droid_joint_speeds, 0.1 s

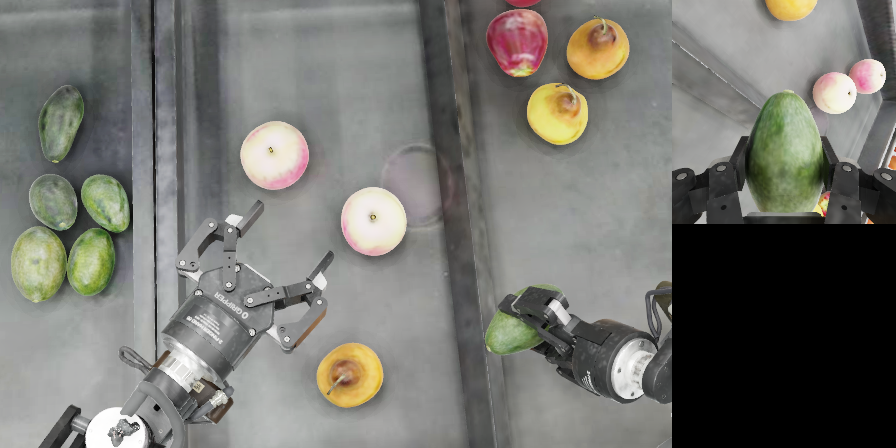R joints 26 -31 16 78 -39 4 -8, 339 -140 123, 42 53 -73, 52 52 68, 57. L joints 4 9 -63 -83 -19 -13 15, 399 105 274, 81 -58 -12, 58 81 -1, 82. Camera 110 63 1274, 28 0 -96, 1 -100 0

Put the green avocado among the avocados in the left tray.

[-0.07, 0.12, -0.09, 0.08, -0.33, -0.14, 0.29, 0.81, 0.16, 0.01, 0.14, -0.03, -0.03, 0.08, 0.10, 0.07]
